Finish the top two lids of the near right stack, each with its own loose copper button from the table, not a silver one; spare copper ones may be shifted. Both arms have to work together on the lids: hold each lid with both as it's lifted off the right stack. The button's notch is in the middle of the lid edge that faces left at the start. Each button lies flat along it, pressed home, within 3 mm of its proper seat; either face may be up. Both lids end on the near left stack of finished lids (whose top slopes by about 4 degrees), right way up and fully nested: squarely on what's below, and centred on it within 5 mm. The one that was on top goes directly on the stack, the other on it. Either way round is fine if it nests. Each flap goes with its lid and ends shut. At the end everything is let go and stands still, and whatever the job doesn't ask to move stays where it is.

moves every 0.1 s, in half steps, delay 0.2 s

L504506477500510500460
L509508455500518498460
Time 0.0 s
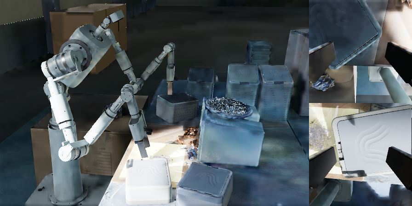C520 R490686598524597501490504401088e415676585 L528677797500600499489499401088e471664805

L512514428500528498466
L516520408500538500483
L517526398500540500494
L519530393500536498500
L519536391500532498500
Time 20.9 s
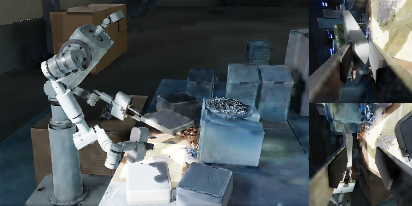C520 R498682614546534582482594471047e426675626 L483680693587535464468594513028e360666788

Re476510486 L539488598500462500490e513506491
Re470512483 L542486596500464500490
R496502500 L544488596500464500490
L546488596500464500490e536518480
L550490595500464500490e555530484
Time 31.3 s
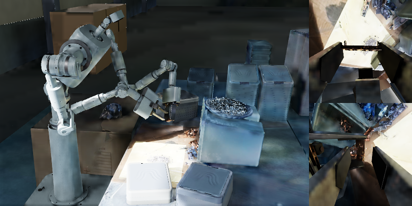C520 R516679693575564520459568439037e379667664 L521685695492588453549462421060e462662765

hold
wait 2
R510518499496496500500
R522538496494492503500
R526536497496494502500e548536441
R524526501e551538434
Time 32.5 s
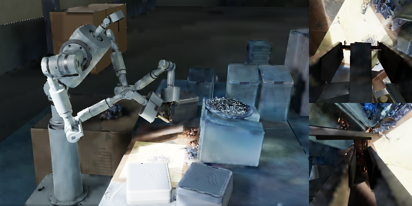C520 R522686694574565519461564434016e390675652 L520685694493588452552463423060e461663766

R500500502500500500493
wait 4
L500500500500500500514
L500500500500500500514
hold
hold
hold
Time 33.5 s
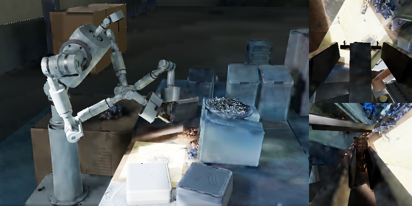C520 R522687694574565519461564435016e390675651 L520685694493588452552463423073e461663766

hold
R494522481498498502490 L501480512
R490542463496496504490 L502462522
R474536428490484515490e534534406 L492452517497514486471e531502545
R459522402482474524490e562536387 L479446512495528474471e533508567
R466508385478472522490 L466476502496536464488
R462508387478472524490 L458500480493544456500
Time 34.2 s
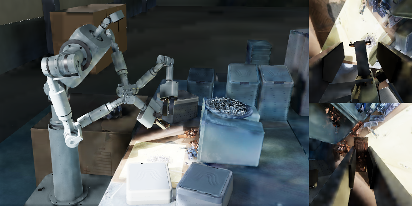C520 R516694684565573522461556427016e393679640 L518677697495587452544458420051e464664771

R460508390479472526490 L449508475494546458500e494526571
R462508389479472526490 L449510477496546458500e500520574
R462508387478472524490 L451510479495548456500
R462508387478470524490 L449510477494546458500
R462508389479470526490 L449510477494544458500
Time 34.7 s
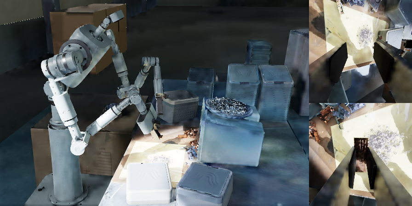C520 R504698654537591520474531408016e410681619 L507675691508583445488446417045e464669788

R460508390479472526490e540486439 L449508477493546456500
R460510392480474524490e528486445 L451508479496544460500e460522524
R463512397480474524490 L456508481496540464500e453524509
R474522426486482518490 L466504482495528474500
R487530457493490509490 L477506490496518482500
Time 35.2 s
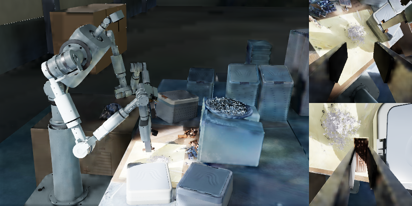C520 R491701625508599507498508400016e420678601 L494676684514574435434458438045e458673798

R492518481496494504490 L490504497499510492500e475510497
R497504494e497502510 L496504500e478510484
Re499502514 L498498496
hold
hold
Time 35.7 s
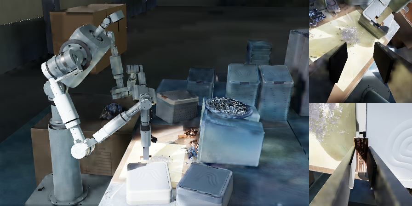C520 R489705616501600502505502400016e421677595 L489677682513571431423464448045e453676799

hold
R500512500500498500506
R502522500498496500500
R502522500
R500518502
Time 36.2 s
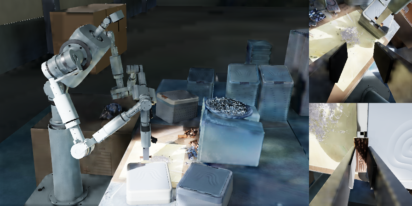C520 R489706616501600502506502400016e420678595 L489677682513571431423464448045e453676799

R498514500e486506522
R498512500e486508524
R500510502502500500509
R500508500
R498506500
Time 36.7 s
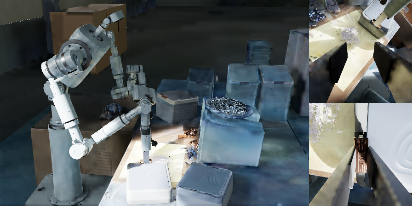C520 R490710616502600501507501400017e417679598 L489677682513571431423464448045e453676799

R498504500
Re498502514
Re498502514
hold
hold
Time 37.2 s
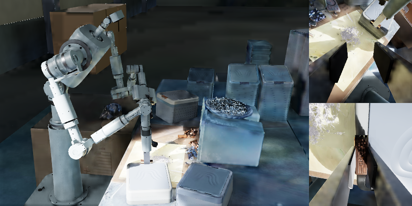C520 R490711616502600502507502400017e416679599 L489677682513571431423464448045e453676799

hold
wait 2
R500498500498500500514
R500498500498500500508
R500488500e504500516
R500476500e510500519
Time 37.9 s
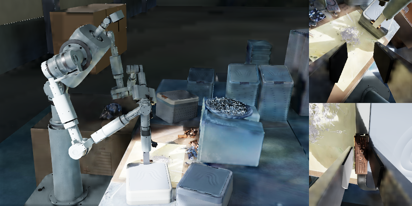C520 R489711616501600501507501400027e416679600 L489677682513571431423464448045e453676799

R500482502
R500490498
R498496498498500500480
R500498498498500500480
R500498500500500500490
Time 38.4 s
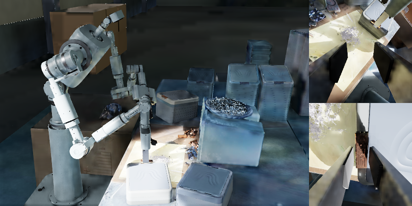C520 R489708616501600501507501400021e418679602 L489677682513571431423464448045e453676799

R500498500500500500490
R500500500500500500490
R500506500
R500514500
R500514500
R500512500e492504517
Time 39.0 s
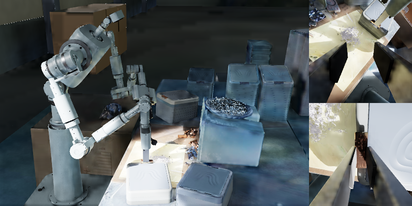C520 R489709616501600501507501400016e417679602 L489677682513571431423464448045e453676799

R500512500e492504521
R498510502
R498508502
R500508500
hold
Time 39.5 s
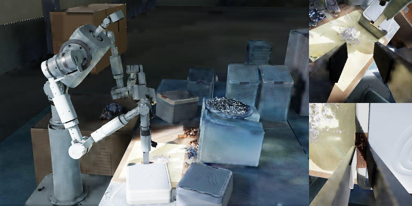C520 R489711616502600501507501400016e416680604 L489677682513571431423464448045e453676799

hold
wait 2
R498480500 L493504489502508486500
R498460498 L484506478503514474500
R491454475511510493529 L472510463508522459500e461514472
R485452453523520488529 L464514449510530447500e409528439
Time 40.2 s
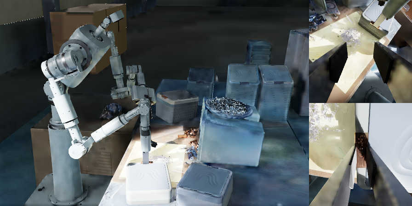C520 R488710616501600501507501400016e415680604 L489677680516571431419470450045e450676797

R473466436531524487515 L455514440510532447500
R470480431535528484500 L452516443510532445500
R466486425535530486500 L451516441510532445500e303504427
R466484427535528486500 L449520441510530447500
R466486427537528484500 L452520443510530447500
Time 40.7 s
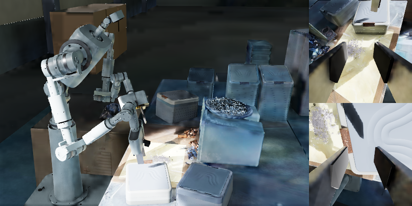C520 R483700602515595525489527404044e407680601 L480680667533564431406524477045e422681784

R468492427537528484500 L452520445512532446500
R468498427537528486500 L454518445512532444500
R470500429538528484500 L454518445512532444500
R470504429538528484500 L454522445512532444500
R470510429538528484500 L456520444512532442500
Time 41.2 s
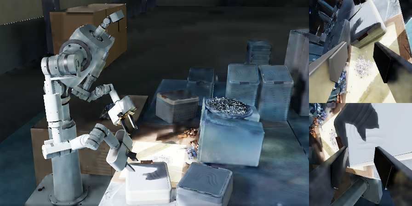C520 R475697582539578549473561425044e397680600 L468684650543550425432572509045e389677777

R474514428538528484500 L465532437513530448500
R474518428538526484500 L476542426511528453500
R477520434536524482500 L502558421507518467500
R479520440535522484500 L522572421504510483500e522486439
R483516458525516489500 L526556441503504492500e510482443
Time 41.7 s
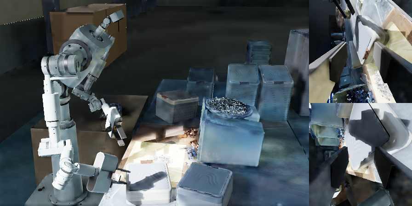C520 R468701564563548560471587461044e394680598 L459692632542536417479593530045e391677777

R489510469517510492500 L522540459
R495504487508504497500 L510520481
L504502496
hold
hold
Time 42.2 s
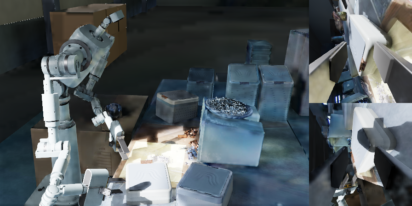C520 R465704555573533560474594480044e394679594 L464704620541535416486594532045e396675767

hold
R503476506496496496532
R505452512491492495532
R512462537476472484515
R519478560459452474500
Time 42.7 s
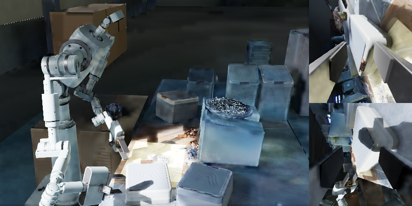C520 R465700556572533560476594477068e394679594 L464703621541535416486594532045e396675767

R521486566455448473500
R523490568455448471500
R525494568457446472500
R525498568455446473500
R524500558461452476500
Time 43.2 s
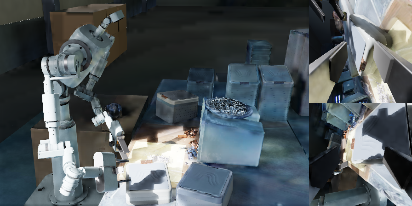C520 R470695572551544574517579441076e396679592 L464703621541535416486594532045e396675767

R523504550468458481500
R518504532476472486500
R508502519487484491500
R513504525485478490500
R518506536478468486500
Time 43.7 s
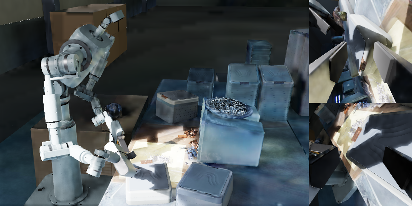C520 R476695585533558574554553435076e398678590 L464703621541535416486594532045e396675767

R525510550472454479500
R533514561467442473500
R533516565469438473500
R533518565471436475500
R533520561473438477500
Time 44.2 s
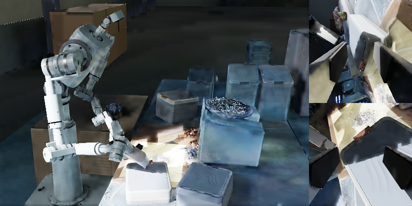C520 R482698598516571568586525455076e403678587 L464703621541535416486594532045e396675767

R532520559476438478500
R523514546482452486500
R518508532489468489500
R509504513493484493500
hold
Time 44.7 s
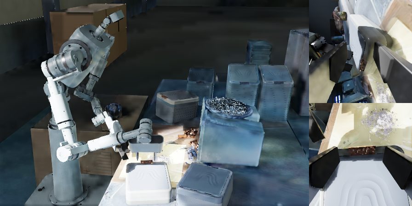C520 R490703613498584555600501503076e414676585 L464703621541535416486594532045e396675767

hold
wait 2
R499512514496500500500
R499524528490502501500
R499524526492500501500
R498522518
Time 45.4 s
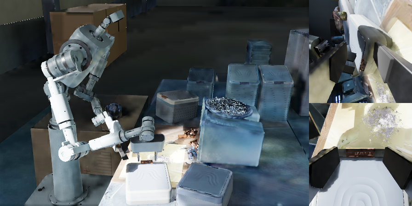C520 R490705615497586550600500506076e415676585 L464703621541535416486594532045e396675767

R499512508500500500474
R498504502500500500474
R500500500500500500490
hold
hold
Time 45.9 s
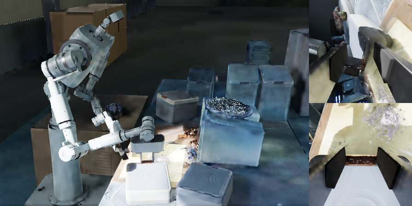C520 R491709618498587548600499506052e414677587 L464703621541535416486594532045e396675767

hold
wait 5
R498500500500500500523
R496500500500500500523
R498502500500500500508
R496502500
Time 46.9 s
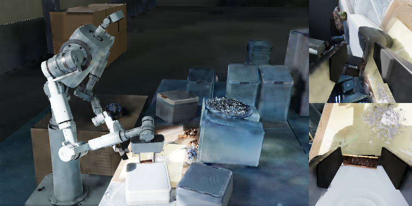C520 R490709619497587548600500506070e414677587 L464703621541535416486594532045e396675767

R496502502
R498506502
R500506502
hold
hold
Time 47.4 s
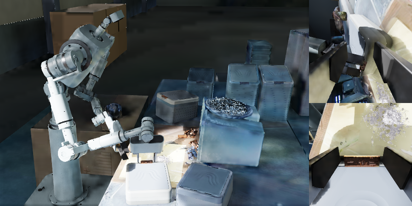C520 R489709619497587548600500506074e413677587 L464703621541535416486594532045e396675767

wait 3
R500500500500500500476
R500500502500500500476
R500500500500500500491
R500500500500500500492
R500500500500500500492
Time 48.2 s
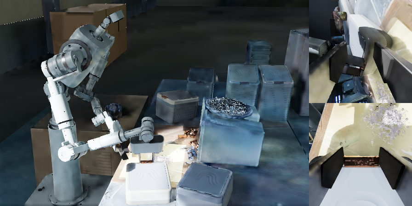C520 R489710619497587548600500507059e413677588 L464703621541535416486594532045e396675767

R500488500494500501490
R500474500488500499490
R500472502472500497490
R502474502457500497490
R504478504451500495490
R504482504447500496490
R503506506470500497490e519502528
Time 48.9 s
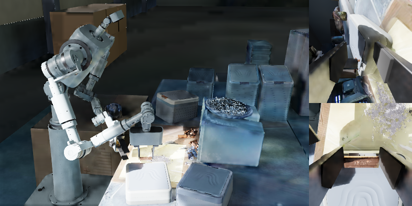C520 R489705619498597524600501506059e418676588 L464703621541535416486594532045e396675767

R505530506490498497490e489510527
R498522502
R498504502
hold
hold
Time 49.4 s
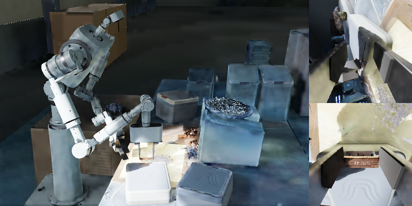C520 R490707619500600504600499506059e421677592 L464703621541535416486594532045e396675767

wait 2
R498508500502500502507
R498516500504500502500
R500514500
R498512498
R500510500e490506521
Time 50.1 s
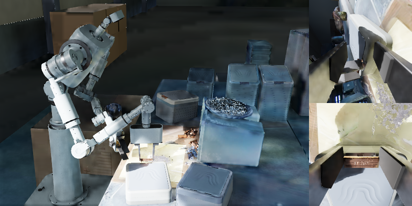C520 R490708620500600505600500506059e420677593 L464703621541535416486594532045e396675767

R500508500e491508527
R498506502
R498504500
hold
hold
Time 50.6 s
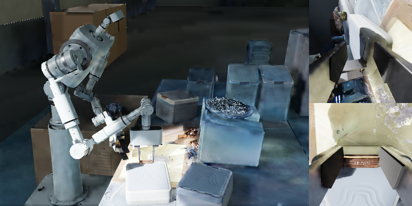C520 R489711620500600506600500506059e418678595 L464703621541535416486594532045e396675767

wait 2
R500502500
R502504498
R500502498500500500514
R500500500500500500509
R500488500496498498500e506502519
R500474498492498499500e514500523
R503476492
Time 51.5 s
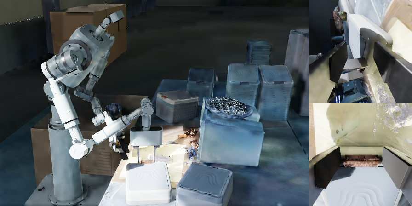C520 R489711619500600505600500506069e418678595 L464703621541535416486594532045e396675767

R506482479
R502494486500500500467
R502502496500500500467
R500502500500500500485e496504515
Re496504515
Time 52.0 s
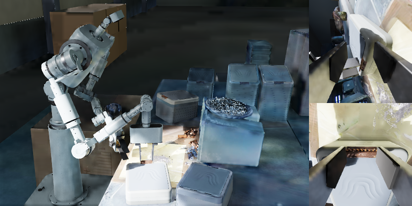C520 R490707617500600502600500507045e420678597 L464703621541535416486594532045e396675767

hold
hold
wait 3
R500510502
R500518502
R500516502
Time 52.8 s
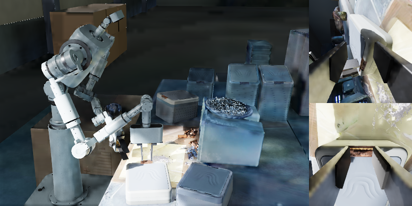C520 R490707616500600502600500507037e420678598 L464703621541535416486594532045e396675767

R500514502
R498514500e488506517
R498512500e488506519
R500508502
R500506500
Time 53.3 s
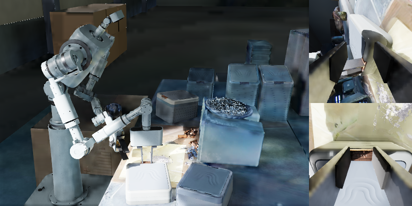C520 R490711617500600502600500507037e418679600 L464703621541535416486594532045e396675767

hold
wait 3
R498474498500504500500
R496446496502506500500
R487448473519524504507
R477458452533546509507
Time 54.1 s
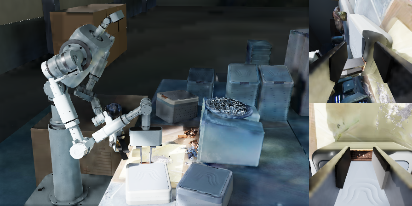C520 R489709616499600502600501505037e418679601 L464703621541535416486594532045e396675767

R470470441539554510500
R467478439541556512500
R465480439540558514500
R467478439541558512500
R467482439541558512500
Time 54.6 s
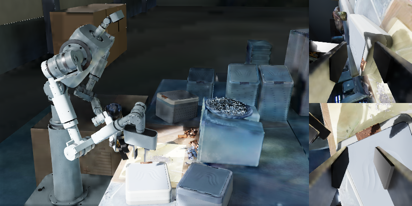C520 R482698603499594535592514464043e419678601 L464703621541535416486594532045e396675767

R469484439541558512500
R471488439542558514500
R473492436542558516500e490498479
R475498438544558515500e486498477
R477504436544558515500
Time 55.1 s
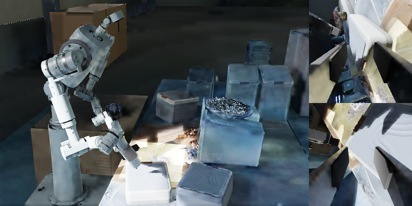C520 R474694587517573566558546433043e418677599 L464703621541535416486594532045e396675767

R481512438542558518500
R483516439542558518500
R488520441544556517500
R490526441544556519500
R488526443542554518500e487502493
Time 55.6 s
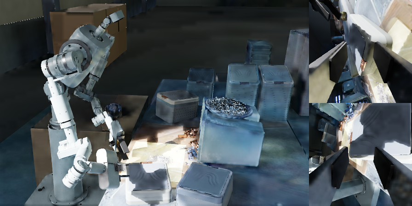C520 R468696570547549573509580441043e417677596 L464703621541535416486594532045e396675767

R490524445542552518500e484504498
R490520459532540515500
R493514473521528508500
R497508486510514503500
hold
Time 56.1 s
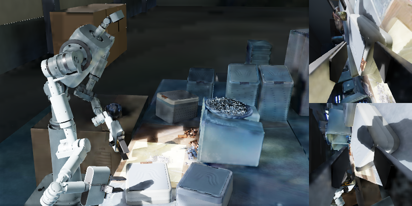C520 R465703556572534561475594477043e416677594 L464703621541535416486594532045e396675767

hold
hold
R509526505500498500500 L507522493
R517552508 L513544487
R519548512502498502500 L516542484
R518540514 L516532482
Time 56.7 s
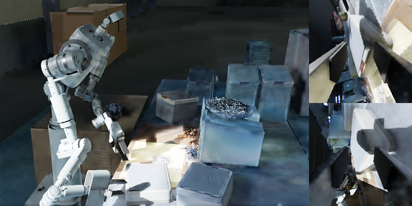C520 R467707555574533559474595480043e416677595 L464706619541535416486594531045e399676767

R518524514 L514520482
R518512516e491504513 L512510483
R511506509500500500464e489504507 L507502489500500500463
R498502504500498500464 L504500496500500500463
R498500502500498500481 L500500500500500500479
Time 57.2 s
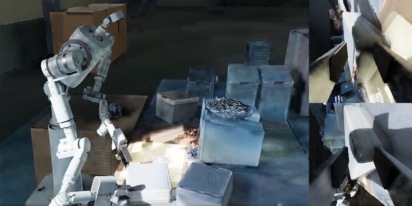C520 R472715558573533560474594480034e415677597 L468713615542535416485594532037e411676765

R500500500500500500486 L500500500500500500480
R500500500500500500486 L500500500500500500480
R500500500500500500486
hold
hold
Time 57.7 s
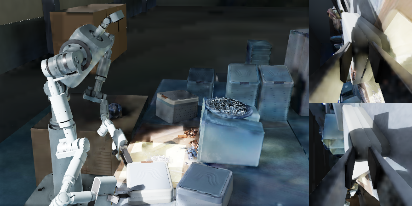C520 R472715558573533560473594480022e415677598 L468713615542535416486594532029e412677765

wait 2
R500472502 L500472502
R502444504 L500444502
R517432530500492500490 L503430528498492500490e472506519
R532428557498486500490 L506428558498486500490e433508527
R550442593496480498490e526498556 L504442590498480502490
R564454624498474498490e521498568 L506458614498474502490
R567458634498470498527 L507462622498472502490e391494552
